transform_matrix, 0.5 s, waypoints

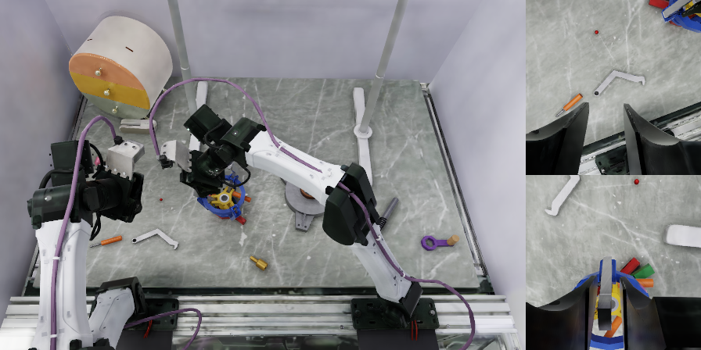R 273 160 126, -6 59 -81, 100 8 -2, 24. L 198 300 196, 56 -25 -79, -39 -92 2, 38. Camera -175 42 954, 51 -4 -86, -1 -100 4
right matrix: -0.052 0.997 -0.063 0.273 0.805 0.079 0.587 0.160 0.590 -0.021 -0.807 0.126; gripper: 0.024
left matrix: 0.730 -0.385 0.565 0.198 -0.295 -0.923 -0.249 0.300 0.617 0.015 -0.787 0.196; gripper: 0.038

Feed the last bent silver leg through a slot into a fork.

right matrix: -0.055 0.997 -0.062 0.275 0.802 0.081 0.592 0.141 0.594 -0.017 -0.804 0.155; gripper: 0.025
left matrix: 0.449 -0.799 0.400 0.193 -0.577 -0.602 -0.552 0.311 0.682 0.017 -0.731 0.116; gripper: 0.039
